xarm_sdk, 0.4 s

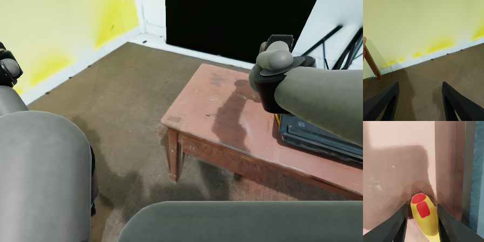R 592 -298 17, 12 -31 -94, -46 -86 22, 34. L 512 580 245, 71 67 -21, 67 -74 -10, 50. Base. Camera 63 61 482, 67 -1 -74, 0 -100 1
right.set_servo_cartesian([591.7, -297.8, 16.7, 166.6, -14.2, -24.7])
right.set_gripper_position(319)
left.set_servo_cartesian([511.5, 579.7, 245.0, -155.3, -76.8, 18.0])
left.set_gripper_position(473)
base.move(0.0, 0.0, 0.0)

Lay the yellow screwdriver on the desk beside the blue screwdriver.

right.set_gripper_position(300)
left.set_servo_cartesian([511.6, 579.7, 245.1, -155.2, -76.9, 18.0])
left.set_gripper_position(469)
